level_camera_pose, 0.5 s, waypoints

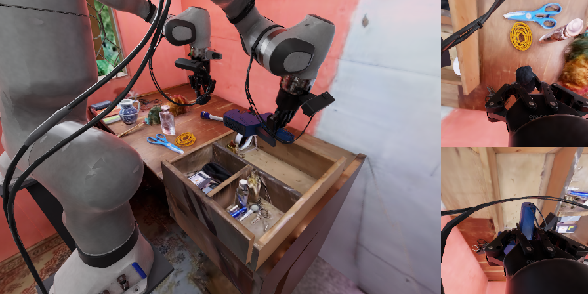R 187 372 622, -13 98 14, -74 0 -68, 34. L -78 370 929, -1 100 -1, -79 0 61, 44. Camera 538, 0 57 82, 100 -1 0
R547593406487598514426500432034 L480592482499600499421500561044

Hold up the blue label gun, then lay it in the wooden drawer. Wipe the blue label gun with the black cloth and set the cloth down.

R562595384486598515424499435000 L484617482500600500421500561005
